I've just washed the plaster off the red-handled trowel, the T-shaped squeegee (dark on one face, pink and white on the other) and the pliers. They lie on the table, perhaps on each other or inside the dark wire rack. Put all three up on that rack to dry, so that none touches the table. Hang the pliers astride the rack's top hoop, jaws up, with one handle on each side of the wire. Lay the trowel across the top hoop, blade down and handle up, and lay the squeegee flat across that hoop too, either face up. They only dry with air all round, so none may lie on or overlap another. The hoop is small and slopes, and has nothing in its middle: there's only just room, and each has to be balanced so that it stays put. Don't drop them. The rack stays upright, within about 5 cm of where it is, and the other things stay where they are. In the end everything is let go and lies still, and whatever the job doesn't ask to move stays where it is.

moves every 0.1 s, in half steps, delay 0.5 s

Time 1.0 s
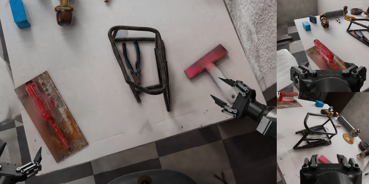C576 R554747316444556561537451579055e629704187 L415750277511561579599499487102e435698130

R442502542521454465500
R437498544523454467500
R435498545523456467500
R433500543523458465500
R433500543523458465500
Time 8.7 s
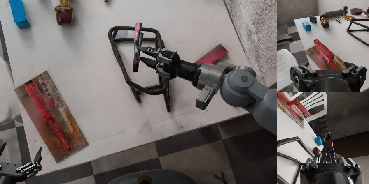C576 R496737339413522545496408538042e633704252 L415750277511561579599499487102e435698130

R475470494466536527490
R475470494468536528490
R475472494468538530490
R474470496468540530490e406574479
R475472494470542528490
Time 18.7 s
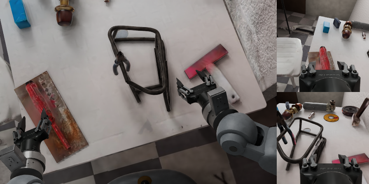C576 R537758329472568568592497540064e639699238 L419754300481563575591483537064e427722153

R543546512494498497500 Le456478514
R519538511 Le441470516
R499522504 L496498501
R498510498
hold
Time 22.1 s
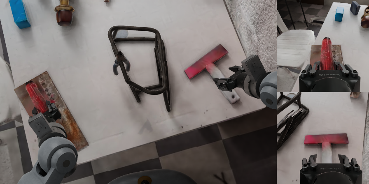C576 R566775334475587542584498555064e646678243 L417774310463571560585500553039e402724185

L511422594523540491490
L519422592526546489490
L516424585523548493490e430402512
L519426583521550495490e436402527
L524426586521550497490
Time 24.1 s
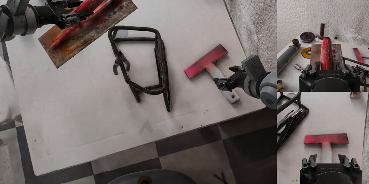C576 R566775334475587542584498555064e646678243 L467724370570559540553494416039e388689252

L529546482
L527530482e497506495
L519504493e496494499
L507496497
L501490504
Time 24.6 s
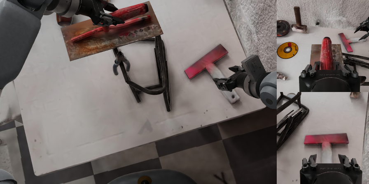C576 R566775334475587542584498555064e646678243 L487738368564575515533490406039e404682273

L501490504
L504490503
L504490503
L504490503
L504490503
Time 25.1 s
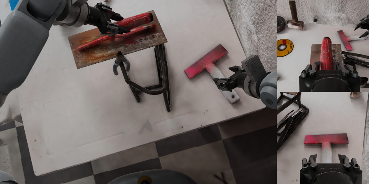C576 R566775334475587542584498555064e646678243 L491745365564575514533489406039e404685272

L504490503
L502492502
L502494502
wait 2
L501502504
L501506504
L501510506
L499512504500500502490
L500514500e501488504
L500516498e497488504
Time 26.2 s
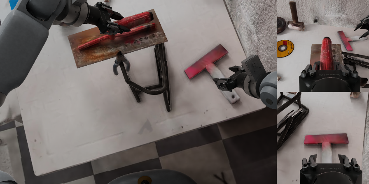C576 R566775334475587542584498555064e646678243 L491744365564575514533490406039e404685272

L498512500
L496510501
L498506502
L498504500
L500504498
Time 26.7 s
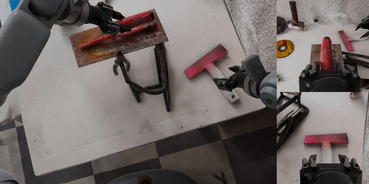C576 R566775334475587542584498555064e646678243 L492746366564575514533490406039e405684273

L500504498
L500504498
L500504498
hold
L500504500
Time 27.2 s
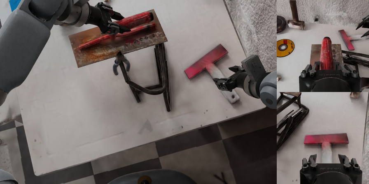C576 R566775334475587542584498555064e646678243 L491747366564576515533490406039e405684273

L500504500
L500506500
L500506498
L500506498
L500506500e498490502
L500506500e498490502
L496506497
L494506499
L494506499
L496506499
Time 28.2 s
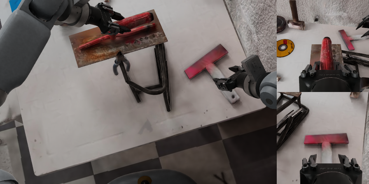C576 R566775334475587542584498555064e646678243 L491747366564575515533490406039e405684273

L496506499
L494506499
L494506499
L496506499
L496506499
L494506499
L494506499
L496506499
L496506499
L494506499
L494506499
L496506499
L496506499
L494506499
L494506499
L496506499
L496506499
L494506499
L494506499500500502522
L496506499500500502522
L496506499500500502519
L496506497500500502506
L494506499
L494506499
L496506499
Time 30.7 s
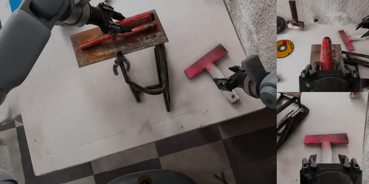C576 R566775334475587542584498555064e646678243 L492747366564575515533490406039e405682273

L490492497
L484478496
L475450494
L471430492
L469418494
L471422492
L477442493
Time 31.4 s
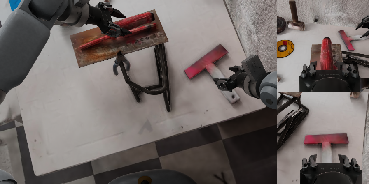C576 R566775334475587542584498555064e646678243 L491746366564575515533491406058e404681273

L482460496e486462496
L493484495e492472499
L492500499
L496508497
L496508499
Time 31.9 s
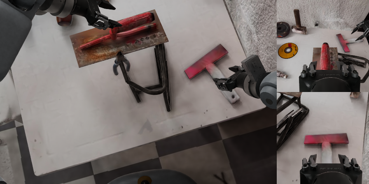C576 R566775334475587542584498555064e646678243 L484728365564575515533491406058e399674271

L496506499
L496506499
L496506499
L496506499
L496506499
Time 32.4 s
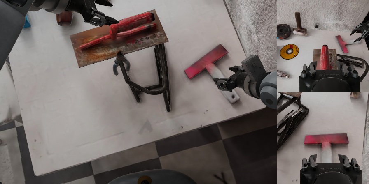C576 R566775334475587542584498555064e646679244 L483724364564575515533491406058e397669270

L496506499
L498504500
L498504500
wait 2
R495520505500500498500
R490538511
R491546509
R497544508
R497536506
R497528504e493500519
R500518502e497490520
R503508505
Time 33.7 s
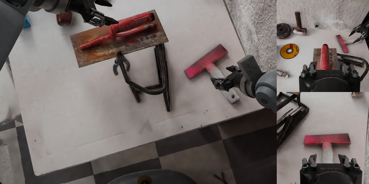C576 R564779336475587542583497555064e645682245 L482724364564576515533491406058e397669270

R505502505500502498460
R504500503500502498460
R500500500500500500460
R500500500500500500465
R500500500500500500465
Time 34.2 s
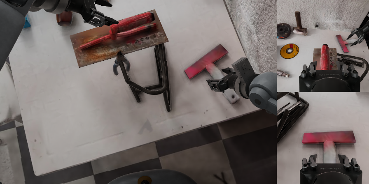C576 R563787337475587542583497555064e643685249 L482725364564576515533491406058e397669270

R500500500500500500465
hold
hold
hold
hold
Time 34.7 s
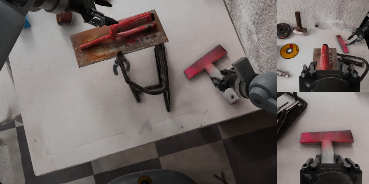C576 R563787337476587542584497555036e643684249 L482725364564576515533491406058e397669270

R500476500
R500454500
R486416502498506502490
R472392498495512503490
R450380497497510504490
R447388492496510501490
R433398489495510503490
R421404487495510503490
R404426476495510503490
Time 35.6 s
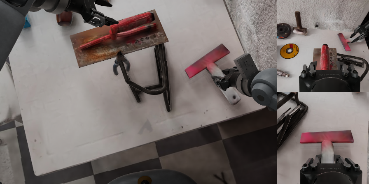C576 R562777335477589540586499551036e644680249 L482725364564576515533491406058e397669270

R392440477495512505490
R383464469493510505490
R383476473495510503490
R381492469493510503490e413512599
R381498467493512505490e404510595
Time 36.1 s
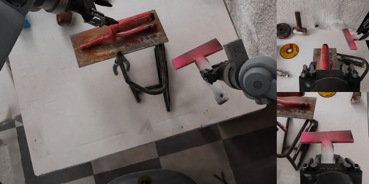C576 R547753331480591536592505540036e641671261 L482725364564576515533491406058e397669270

R407514475495510503490
R426526479496506501490
R465536491
R486536496e484494512
R502522500e497486506
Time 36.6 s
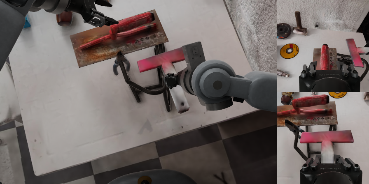C576 R518747323480592533596511527036e625675283 L482725364564576515533491406058e397669270

R501504504
R499496506
R499498504
R499498504
R499498504
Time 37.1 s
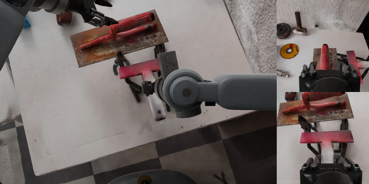C576 R506753320481593531596513523036e612678293 L482725364564576515533491406058e397669270

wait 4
R498502502
R497508504498502502490
R497512506
R500510502e497482506
R498510498e497478508
R500508500
R500508500
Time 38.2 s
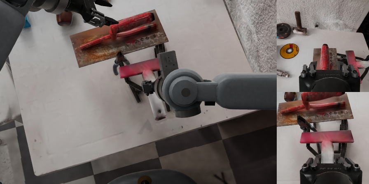C576 R506754321481593531597512523036e612677294 L482725364564576515533491406058e397669270

R500508498
R501508496
R501506496e500492502
R501506496e500490502
R501506494
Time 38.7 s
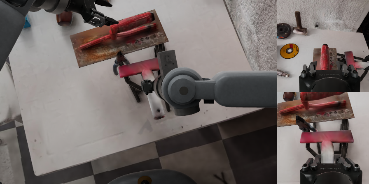C576 R506756321480593531597513522036e612675294 L482725364564576515533491406058e397669270

R500500500
hold
hold
hold
hold
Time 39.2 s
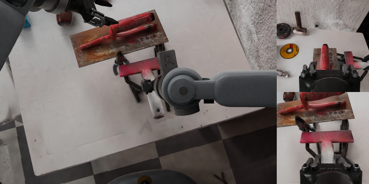C576 R506757322480593531597513522036e611674295 L482725364564576515533491406058e397669270

R500502498502500500523
R500502498502500500523
R501500496500500500521
R500502498498500500507
hold
hold
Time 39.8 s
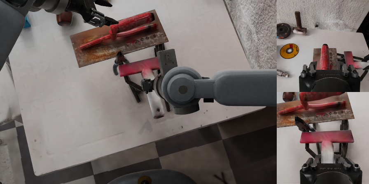C576 R506756322480593531597513522036e611673295 L482725364564576515533491406058e397669270

hold
hold
R503488496
R503474494
R505446493
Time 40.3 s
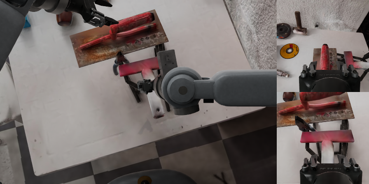C576 R506757322481593531597513522058e611673295 L482725364564576515533491406058e397669270

R507428491
R507418491
R509420491
R507438493
R505454497e507460497
R504478499e504470499
R504492503
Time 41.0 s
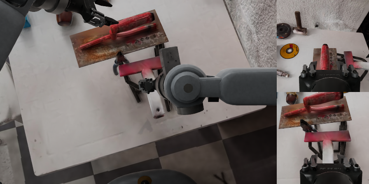C576 R507748320481594530597513522058e613669295 L482725364564576515533491406058e397669270

hold
hold
hold
hold
hold
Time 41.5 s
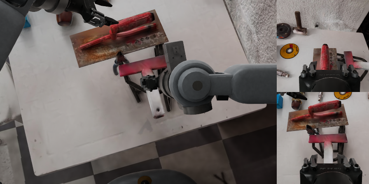C576 R508734318480593531597513523058e615661294 L482725364564576515533491406058e397669270

hold
hold
hold
hold
hold
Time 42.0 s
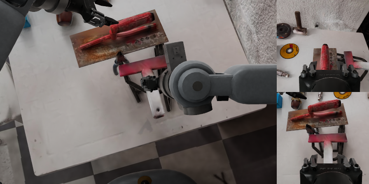C576 R508735318480593531597513522058e615661294 L482725364564576515533491406058e397669270

hold
hold
hold
hold
hold
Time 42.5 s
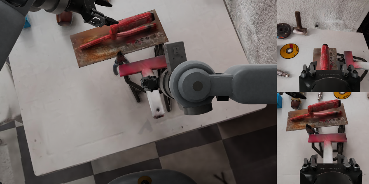C576 R508735318480593531597513522058e615661294 L482725364564576515533491406058e397669270

hold
hold
hold
hold
hold
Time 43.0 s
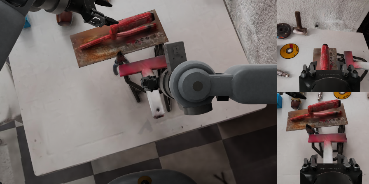C576 R508735318480593531597513522058e615661294 L482725364564576515533491406058e397669270

done
